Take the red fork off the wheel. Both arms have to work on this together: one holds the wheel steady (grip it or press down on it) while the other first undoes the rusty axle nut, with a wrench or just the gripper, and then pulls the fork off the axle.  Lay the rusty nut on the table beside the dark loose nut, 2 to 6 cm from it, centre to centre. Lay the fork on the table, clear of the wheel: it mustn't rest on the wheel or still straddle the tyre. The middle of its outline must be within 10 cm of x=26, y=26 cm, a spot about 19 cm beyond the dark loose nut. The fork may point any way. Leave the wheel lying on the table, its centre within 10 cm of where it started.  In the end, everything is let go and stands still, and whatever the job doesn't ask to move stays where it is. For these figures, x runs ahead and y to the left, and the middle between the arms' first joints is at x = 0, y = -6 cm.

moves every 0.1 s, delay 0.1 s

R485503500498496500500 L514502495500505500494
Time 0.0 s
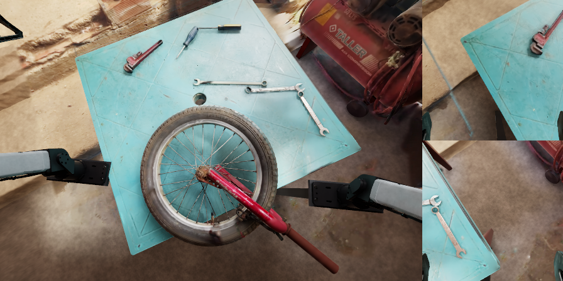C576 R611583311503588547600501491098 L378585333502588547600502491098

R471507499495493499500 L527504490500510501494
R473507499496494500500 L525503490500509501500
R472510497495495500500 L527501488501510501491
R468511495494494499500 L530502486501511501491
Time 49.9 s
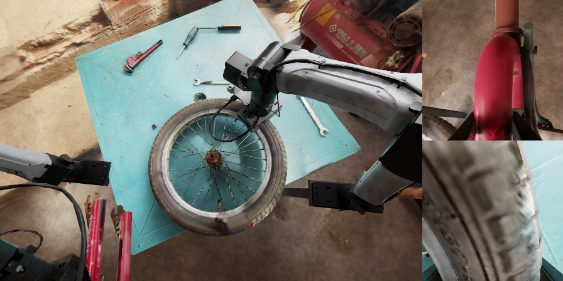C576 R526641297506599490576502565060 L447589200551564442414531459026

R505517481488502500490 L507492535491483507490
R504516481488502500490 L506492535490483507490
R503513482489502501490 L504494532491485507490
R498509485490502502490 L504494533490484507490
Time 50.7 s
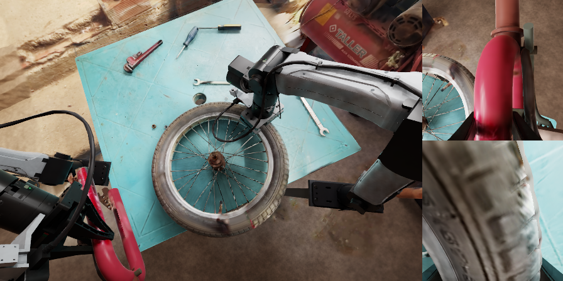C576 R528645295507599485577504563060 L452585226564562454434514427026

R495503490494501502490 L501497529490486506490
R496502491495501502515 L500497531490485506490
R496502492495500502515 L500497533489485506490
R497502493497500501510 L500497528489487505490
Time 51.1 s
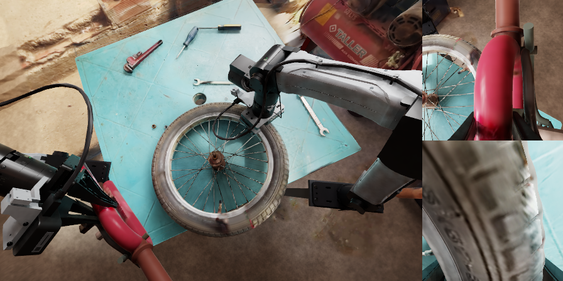C576 R528645294503598481578509562069 L453585238569561462448506415026

R501503498 L499497529489486504490
R501504498501499497500 L498498530488485504490
R501504498502499497500 L497499525489487504490
R501504498502499497500 L497500528489486504490
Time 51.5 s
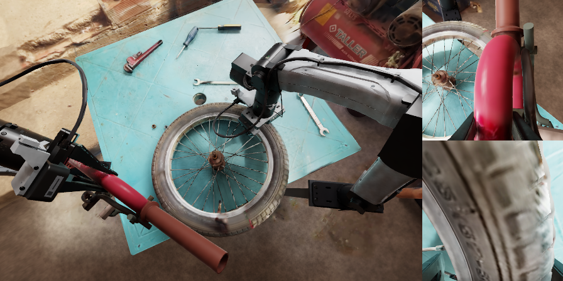C576 R527645294501597478578513561074 L453583252575560473468498405026

R501504498502499496500 L497502530487486504490
R501504498502499496500 L497502526488488504490
R501504498502499496500 L497502527488487503490
R501504498502499496500 L495503528487487503490
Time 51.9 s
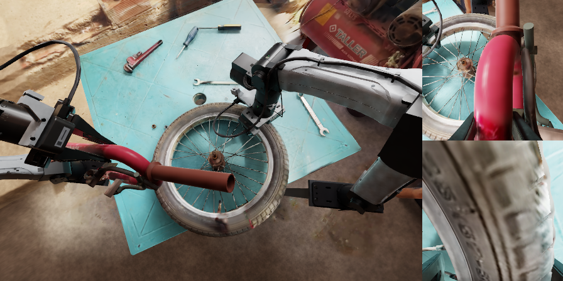C576 R527645294501597478578513561074 L452584263577561482483492402026

R501504498502499496500 L496502524487488502490
R501504498502499496500 L495504526487488503490
R501504498502499496500 L494506527485487502490
R501504498502499496500 L495506523486489502490
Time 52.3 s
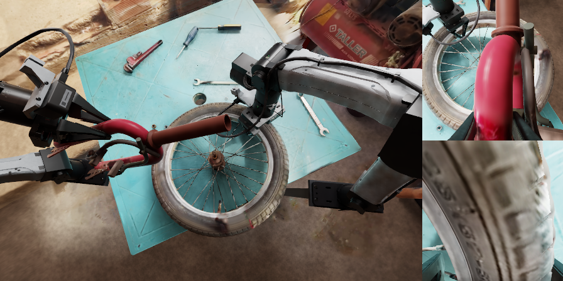C576 R527645294501597478578513561074 L450584274579561492501485401026

R501504498502499496500 L496508526485488502490
R501504498502499496500 L495510527484488501490
R501504498502499496500 L496511526484489501490
R501504498502499496500 L495515527483489501490
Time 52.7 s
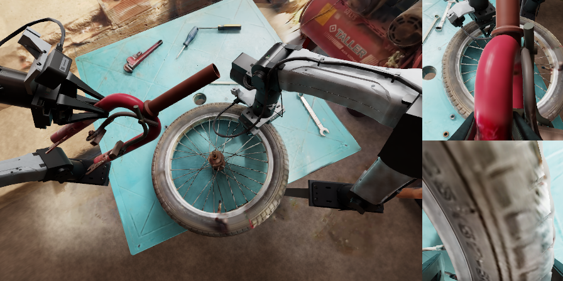C576 R527645294501597478578513561074 L446585286579561502519478404026

R501504498502499496500 L494515528482490500490
R501504498502499496500 L494515527482490499490
R501504498502499496500 L493517527482491499490
R501504498502499496500 L493519526481491497490
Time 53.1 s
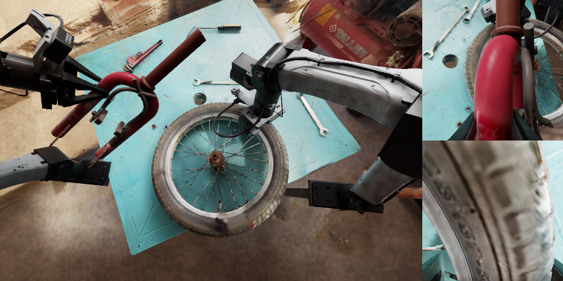C576 R527645294501597478578513561074 L441590300576563511538470413026

R501504498502499496500 L493519526481491496490
R501504498502499496500 L492521525480492495490
R501504498502499496500 L492522524480492494490
R501504498502499496500 L491524523480493493490
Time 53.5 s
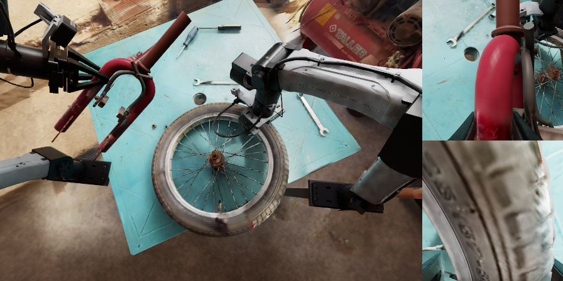C576 R527645294501597478578513561074 L436596310574565515550462422026

R501504498502499496500 L497517513483496492490
R501504498502499496500 L497518510483497491490
R501504498502499496500 L496520511482497489490
R501504498502499496500 L493526515480495488490
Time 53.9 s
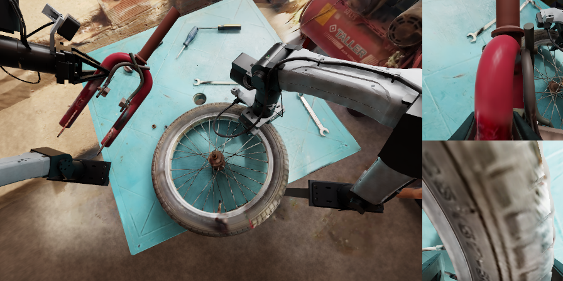C576 R527645294501597478578513561074 L431603319573566518557455432026

R501504498502499496500 L495523510482497490490
R501504498502499496500 L496525505481498488490
R501504498502499496500 L497526504481498486490
R501504498502499496500 L495531505480497484490
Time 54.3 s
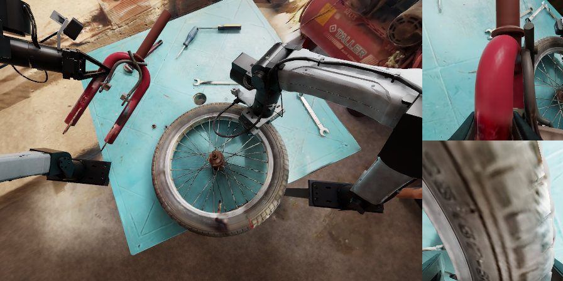C576 R527645294501597478578513561074 L426612326573566517563447443026

R501504498502499496500 L498524501482498485490
R501504498502499496500 L499525497482499484490
R501504498502499496500 L501524495482499482490
R501504498502499496500 L501526495482499481490
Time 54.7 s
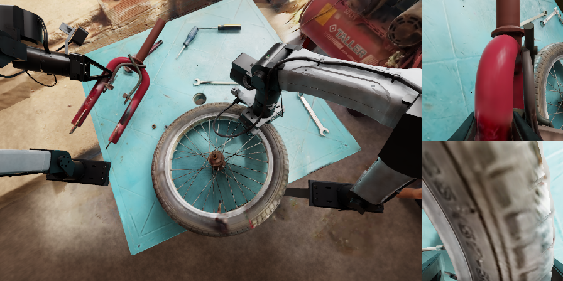C576 R527645294501597478578513561074 L421623330574566516565439454026

R501504498502499496500 L501524492482499482490
R501504498502499496500 L506512490486501483490
R501504498502499496500 L508506490488502482490
R501504498502499496500 L509504491489502481490
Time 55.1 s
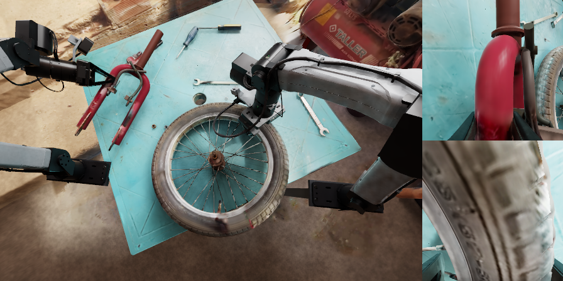C576 R527645294501597478578513561074 L418632331575565513565433464026

R501504498502499496500 L508505491488501481490
R501504498502499496500 L508505490488500483490
R501504498502499496500 L509503489489500483490
R501504498502499496500 L509501489489501482490
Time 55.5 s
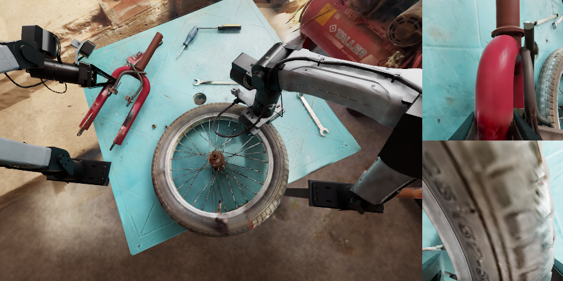C576 R527645294501597478578513561074 L417636332576563512563430466026

R501504498502499496500 L509501489488501482490
R501504498502499496500 L509501489488500482490
R501504498502499496500 L510498489489500483490
R501504498502499496500 L511495489490500483490
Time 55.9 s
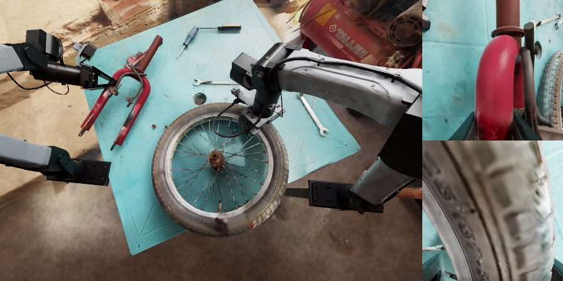C576 R527645294501597478578513561074 L416639333577562511562428469026

R501504498502499496500 L512493488491501483490
R501504498502499496500 L513493488491501483490
R501504498502499496500 L512493487490501483490
R501504498502499496500 L512493487490501483490
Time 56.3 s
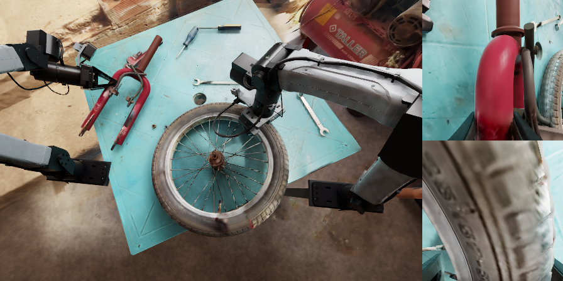C576 R527645294501597478578513561074 L415640333578562511562428469026

R501504498502499496500 L512491489492501485490
R501504498502499496500 L511488493496501487490
R501504498502499496500 L510486497498501488490
R501504498502499496500 L508487497499501489490
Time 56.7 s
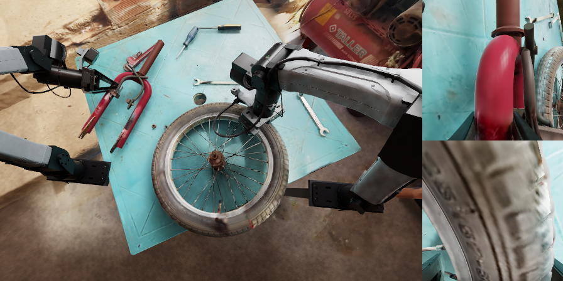C576 R527645294501597478578513561074 L417640330581558507558422474026

R501504498502499496500 L506489499499500492490
R501504498502499496500 L505492500500500494490
R501504498502499496500 L503494500500500496490
R501504498502499496500 L501497500
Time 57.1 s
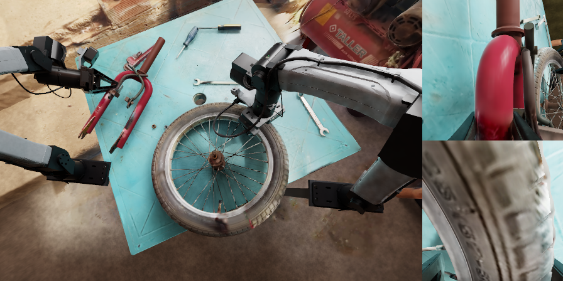C576 R527645294501597478578513561074 L418638330585552506552418475026

R501504498502499496500
R501504498502499496500
R501504498502499496500
R501504498502499496500
R502501500502499496500 L499504501500505500490
R503497501502499496500 L499508501500509500490
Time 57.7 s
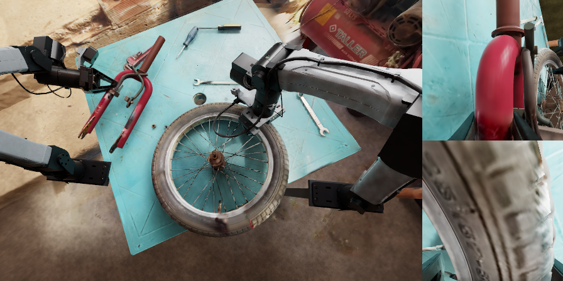C576 R527645294501597478578513561074 L418637329586551506551417476026

R504494503502499496505 L499512506504511501490
R504492507504499497505 L498511512510511501490
R504492510505499497505 L498510512511508501490
R504491511506499496500 L498512508509505502490
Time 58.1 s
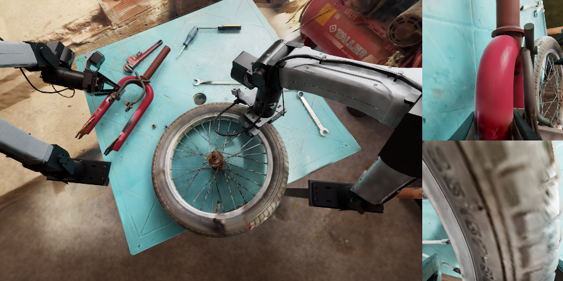C576 R527643292499596473578517560080 L418642328587550496547415475026

R505490512508499495500 L498514506506503502490
R505490514509499494500 L498515505504502502490
R505489516509499494500 L499512502502502502490
R505487517510499494500 L499508501501502502490
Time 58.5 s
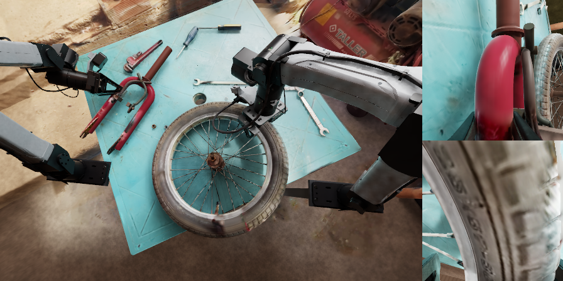C576 R527639291498596470578520560081 L418646330587549496546416471026

R506485519511499493500 L499505501503502502490
R507484521512498492500 L499505501503502502490
R508483523513498492500 L499506501503502503514
R510485526514498491500 L499507501503502503513
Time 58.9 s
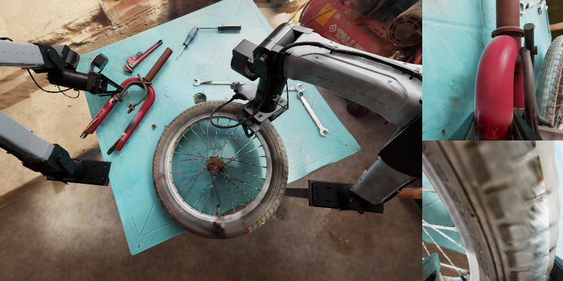C576 R525633290496594467578524558081 L418646330587549496546416472027

R513481529516498493500 L498508501503502504509
R516477531517499495500 L496513499502503507500
R524475531518500496500 L488511498501503508500
R531470532520500495500 L480508498501503509500
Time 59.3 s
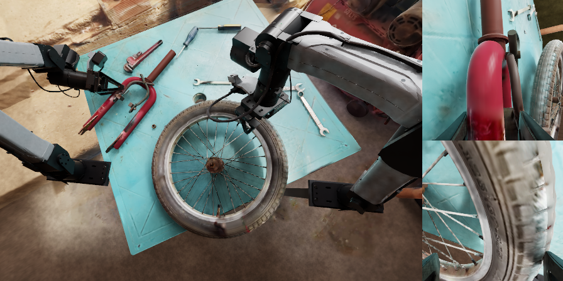C576 R523626291491594468575527560082 L419644330590543497541414471039

R534467535521501495500 L474505500502503510500
R533470534521501494500 L471504503505504511500
R529483530518501491500 L474497502506505512500
R526494527516502488500 L480497497505507513500
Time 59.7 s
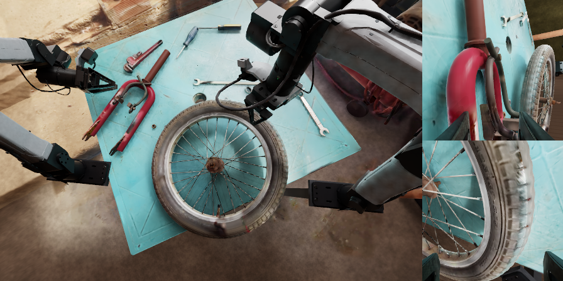C576 R526615294483595474573530562082 L414638332592540500538411474039

R525500525515502487500 L482500494504508515500
R525502525515502486500 L484503493504508516500
R525502525514502486500 L485505492504508517500
R525502525514503486500 L486507491502509517500
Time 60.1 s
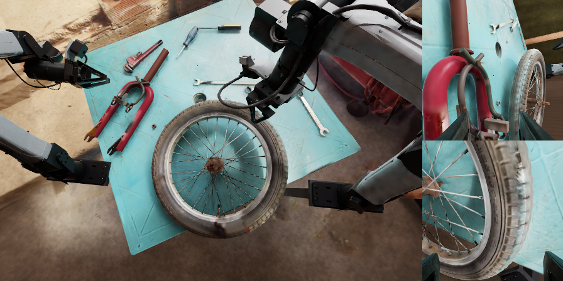C576 R526614295482595475572531562082 L411631333593537502536411473039

R525502524514503486500 L486508490501509517500
R523504521514502486500 L486510491502509517500
R521504519513501487500 L487511490502508517500
R519503516511501488500 L487511489501508517500
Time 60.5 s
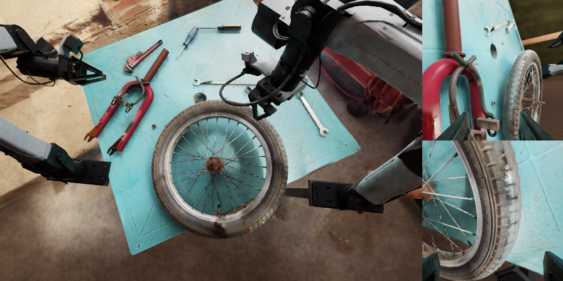C576 R528614297484596478574527562082 L411627334593537502536411472039

R517503514509500490500 L487511488501508517500
R514503513508500491500 L487512489501509517500
R511502510507500493500 L488515489501509517500
R508502508505500494500 L488518489500509517500
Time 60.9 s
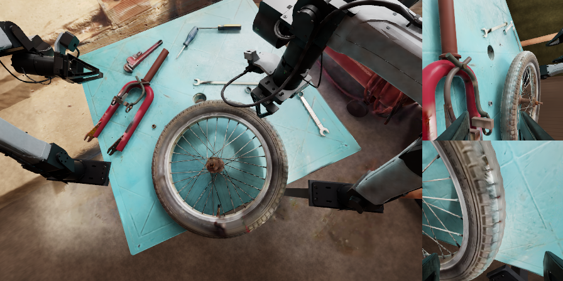C576 R531614299489598484575518563082 L410624334593537503536411471039

R506501505504500496500 L489520488500509517500
R503501503502499498500 L489520488500509517500
R502501501 L489521488500509517500
L489521488499509517500
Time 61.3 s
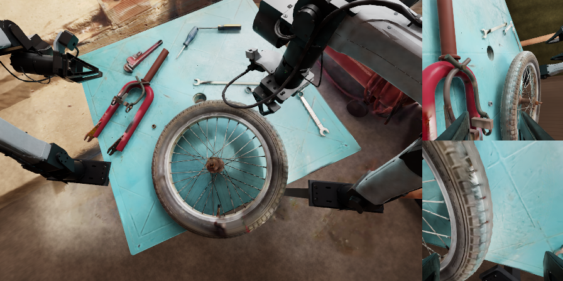C576 R532615301493599487576514563082 L410624334593537503536411471039

L489521488499508517500
L490520488498508516500
L491518488498507515500
L492517490498506513500
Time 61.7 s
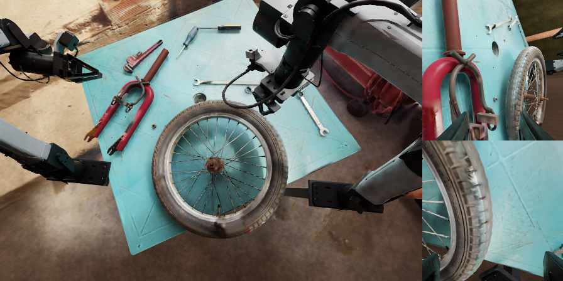C576 R532615301493599487576514563082 L409626333591541501540414469039

L493514491498505510500
L494512493498504508500
L496510495498503506500
L497507496499502504500
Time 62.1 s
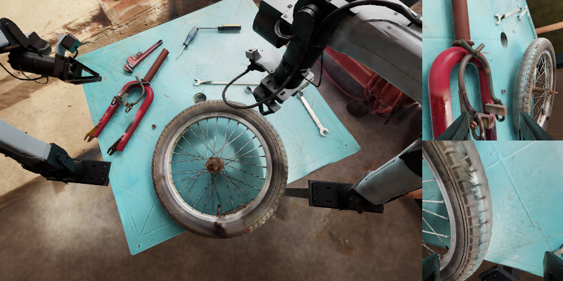C576 R532615301493599487576514564082 L408628331588548497544416468039

L498504498
L499502499
hold
hold
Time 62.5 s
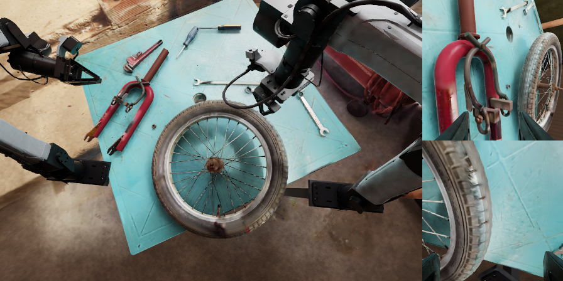C576 R532615301493599487576514564082 L407630331586551495547418468039

hold
hold
hold
hold
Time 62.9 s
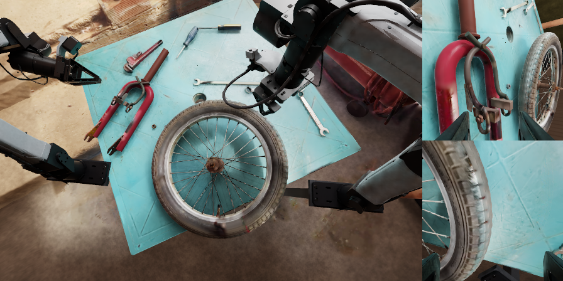C576 R532615301493599487576514564082 L407630331586551496547418467039

hold
hold
hold
hold
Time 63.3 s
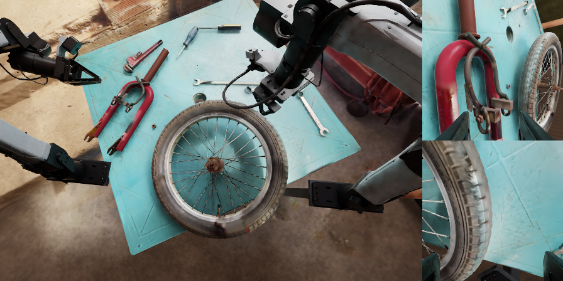C576 R532615301493599487576514564082 L407630331586551496547418467039

hold
hold
hold
hold
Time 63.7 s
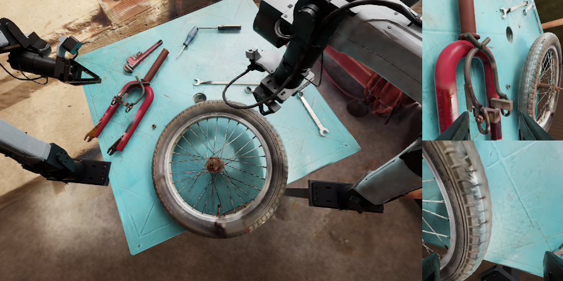C576 R532615301493599487576514564082 L407630331586550496546418467039

done
